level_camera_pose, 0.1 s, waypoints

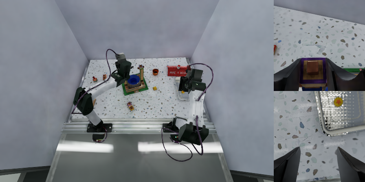R 315 728 448, 10 77 63, 99 -1 -14, 51. L -158 672 637, -29 21 93, 95 0 30, 31. Camera 932, -4 86 51, 100 5 0
R579682362510577563599499486051 L461668409471521593595500530031

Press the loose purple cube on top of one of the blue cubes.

R579682362510577563599499486052 L460671408469523592595502532000
